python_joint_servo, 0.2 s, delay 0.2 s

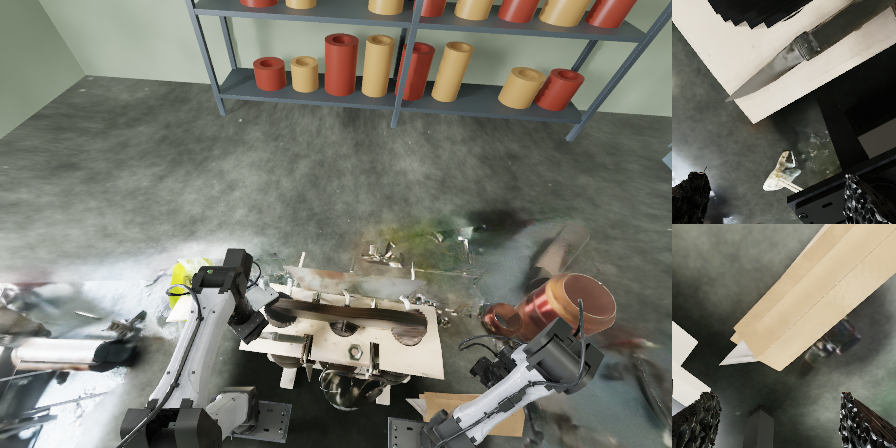R joints -51 136 54 -8 1 -7, 186 -465 -168, -3 -1 -100, -70 -72 2, 59. L joints 6 71 61 -81 0 40, 180 253 151, -1 0 -100, -56 -83 0, 67. Camera -41 27 889, 62 4 -79, 10 -99 3
right.servo_j([-0.882, 2.376, 0.938, -0.137, 0.010, -0.119])
right.gripper.move(0.059)
left.servo_j([0.111, 1.235, 1.066, -1.408, -0.001, 0.696])
left.gripper.move(0.067)

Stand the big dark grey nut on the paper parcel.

right.servo_j([-0.754, 1.830, 0.813, -0.559, -0.001, -0.614])
right.gripper.move(0.068)
left.gripper.move(0.068)
